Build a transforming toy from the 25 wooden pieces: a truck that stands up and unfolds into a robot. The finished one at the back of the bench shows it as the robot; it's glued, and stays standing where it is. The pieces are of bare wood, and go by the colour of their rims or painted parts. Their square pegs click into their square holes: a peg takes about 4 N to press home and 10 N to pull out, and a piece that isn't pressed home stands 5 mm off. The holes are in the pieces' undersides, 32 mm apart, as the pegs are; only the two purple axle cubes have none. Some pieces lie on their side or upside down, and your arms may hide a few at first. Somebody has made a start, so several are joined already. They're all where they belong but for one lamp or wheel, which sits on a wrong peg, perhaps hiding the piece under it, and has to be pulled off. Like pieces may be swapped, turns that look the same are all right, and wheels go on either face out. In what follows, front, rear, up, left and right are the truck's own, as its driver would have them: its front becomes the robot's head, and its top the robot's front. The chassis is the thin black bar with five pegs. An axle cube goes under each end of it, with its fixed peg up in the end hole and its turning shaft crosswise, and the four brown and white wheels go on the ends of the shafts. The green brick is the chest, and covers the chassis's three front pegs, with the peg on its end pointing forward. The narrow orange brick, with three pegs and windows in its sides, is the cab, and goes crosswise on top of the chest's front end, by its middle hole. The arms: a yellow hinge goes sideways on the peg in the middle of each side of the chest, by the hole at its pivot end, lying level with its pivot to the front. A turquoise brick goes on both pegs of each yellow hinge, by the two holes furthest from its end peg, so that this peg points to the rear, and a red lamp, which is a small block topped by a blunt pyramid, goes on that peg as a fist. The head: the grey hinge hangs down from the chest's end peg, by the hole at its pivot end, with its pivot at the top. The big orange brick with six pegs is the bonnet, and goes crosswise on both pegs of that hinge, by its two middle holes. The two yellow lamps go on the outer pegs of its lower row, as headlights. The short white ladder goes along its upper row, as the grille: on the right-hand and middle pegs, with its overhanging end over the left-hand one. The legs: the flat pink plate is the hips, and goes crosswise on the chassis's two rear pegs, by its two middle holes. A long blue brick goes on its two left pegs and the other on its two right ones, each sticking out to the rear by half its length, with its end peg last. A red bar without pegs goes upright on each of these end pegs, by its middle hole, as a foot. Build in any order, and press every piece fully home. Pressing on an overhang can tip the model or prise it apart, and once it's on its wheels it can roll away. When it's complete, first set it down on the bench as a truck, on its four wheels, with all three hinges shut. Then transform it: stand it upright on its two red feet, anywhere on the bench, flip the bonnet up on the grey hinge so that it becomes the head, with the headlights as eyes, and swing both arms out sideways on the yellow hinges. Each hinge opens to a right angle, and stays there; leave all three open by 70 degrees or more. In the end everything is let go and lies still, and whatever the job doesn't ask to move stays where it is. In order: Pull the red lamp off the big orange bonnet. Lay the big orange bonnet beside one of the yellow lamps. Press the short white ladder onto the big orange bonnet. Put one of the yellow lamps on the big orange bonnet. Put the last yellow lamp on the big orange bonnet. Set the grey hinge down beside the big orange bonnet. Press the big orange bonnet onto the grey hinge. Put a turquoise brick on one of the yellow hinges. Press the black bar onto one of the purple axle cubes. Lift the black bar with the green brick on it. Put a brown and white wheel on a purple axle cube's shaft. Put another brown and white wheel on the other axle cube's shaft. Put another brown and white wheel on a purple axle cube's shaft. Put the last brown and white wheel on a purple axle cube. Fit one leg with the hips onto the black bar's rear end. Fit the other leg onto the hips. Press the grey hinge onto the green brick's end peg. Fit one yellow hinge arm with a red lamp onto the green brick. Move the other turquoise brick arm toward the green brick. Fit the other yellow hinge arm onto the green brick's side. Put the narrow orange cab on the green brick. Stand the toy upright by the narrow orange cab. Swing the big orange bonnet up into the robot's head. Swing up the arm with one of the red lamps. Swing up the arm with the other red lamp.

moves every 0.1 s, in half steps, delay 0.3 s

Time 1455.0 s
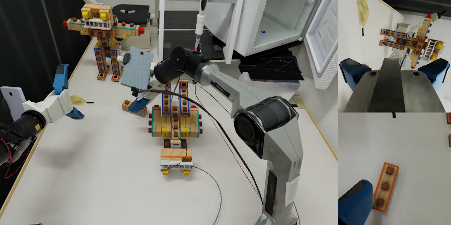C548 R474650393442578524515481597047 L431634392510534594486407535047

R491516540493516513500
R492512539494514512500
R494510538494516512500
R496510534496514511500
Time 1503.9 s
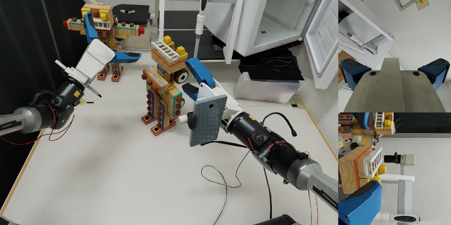C548 R516602377440500580500400500073 L469590409546475586422443525062

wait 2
L505498503508498514500
L508494507518498526500
L511494507525496539500
L517496505528496542500
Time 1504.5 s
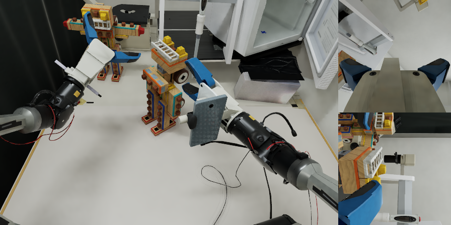C548 R516602377440500580500400500073 L468590409545475586422442524062

L518500504527496545500
L518502504529496543500
L515506503529496543500
L515508503529496543500
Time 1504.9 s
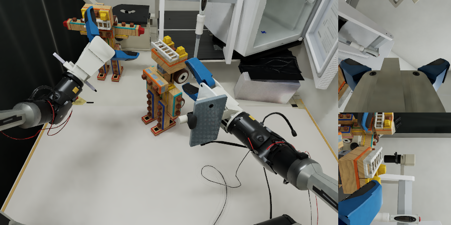C548 R516602377440500580500400500073 L469589411547473584431429516062

L514508504529496543500
L514510504529496543500
L511512504528496542500
L511514504528496542500
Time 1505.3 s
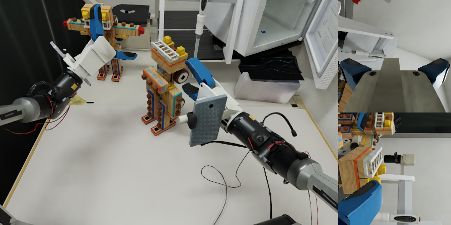C548 R516602377440500580500400500073 L470589412552471580452412500062

L509516505528496542500
L508518507529496543500
L505520506529496543500
L504524505529496543500
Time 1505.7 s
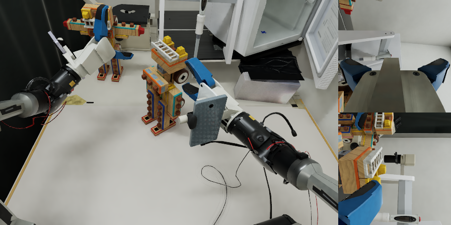C548 R516602377440500580500400500073 L471590414557471577473405484062

L504524505529496541500
L502526506529496541500
L501528507529496541500
L499528506531496542500
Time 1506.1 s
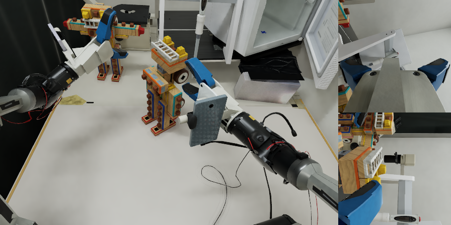C548 R516602377440500580500400500073 L471593416561472574496405468062

L498530507531496542500
L495530507531496542500
L495534507529496541500
L495536507529498541500
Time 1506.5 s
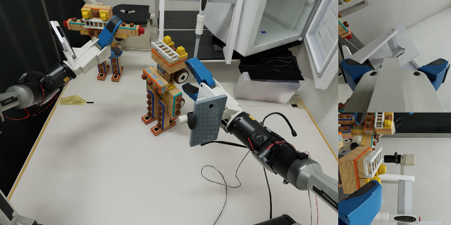C548 R516602377440500580500400500073 L471596417566474571517414453062

L497546505529498543500
L498552507527500545500
L502566506526502546500
L504576505525502544500
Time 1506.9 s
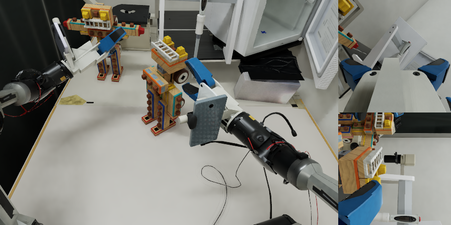C548 R516602377440500580500400500073 L469601419570477568536429440062

L510588500522504544500
L513594497519506544500
L512574496514506534500
L513574494512506531500
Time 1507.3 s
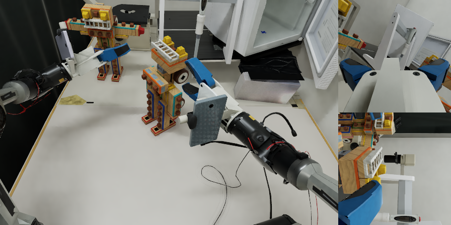C548 R516602377440500580500400500073 L469611420575485564550448430062

L512580493511508530500
L514588492512508531500
L519594488510510533500
L518594484510510533500
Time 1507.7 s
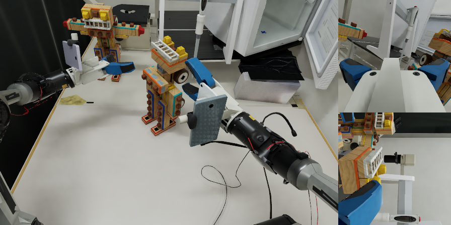C548 R516602377440500580500400500073 L472623419580494560554464424062

L521598481509512531500
L516574485506508523500
L518578481506510523500
L517580479506510523500
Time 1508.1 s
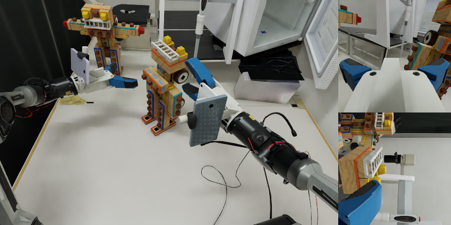C548 R516602377440500580500400500073 L474635417583502555554478419062

L517584476505512526500
L515578478504510525500
L513568477503508520500
L511558481502508516500
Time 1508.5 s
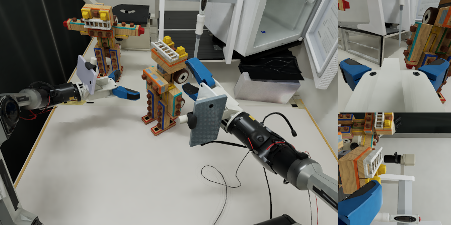C548 R516602377440500580500400500073 L476645414586509550551488415062

L509550483501506514500
L508544484501506512500
L506538485501504512500
L506538485501504512500
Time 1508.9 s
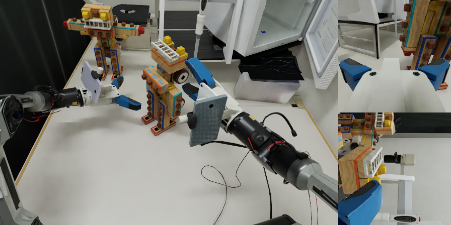C548 R516602377440500580500400500073 L478653412587514547548494412062

L506538485500506510500
L507538487499506511500
L506532488500504510500
L504522492501502507500
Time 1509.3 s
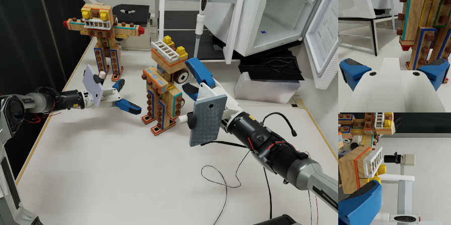C548 R516602377440500580500400500073 L478656411588516545546497411062

L502518496501500507500
L502518496499500506500
L502518496
L502516493
